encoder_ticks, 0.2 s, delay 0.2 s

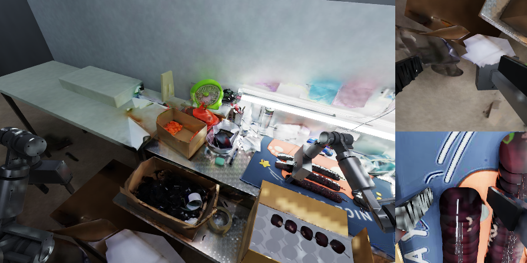R joints 137 -46 -105 -56 43 98 -60, 653 -518 25, 7 16 -98, 90 -43 0, 68. L joints 56 73 -86 -107 -15 140 -21, 483 526 146, 3 -2 -100, -2 -100 1, 96. Torso joints 374. Base. Camera 57 0 832, 76 -3 -65, -1 -100 3
3612,1519,850,1408,2535,3164,1362,68,2680,2880,1068,833,1880,3642,1810,96,374,0,0,2048

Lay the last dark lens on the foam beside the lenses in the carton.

3606,1517,849,1416,2534,3152,1359,66,2680,2880,1068,833,1880,3642,1810,96,374,0,0,2048
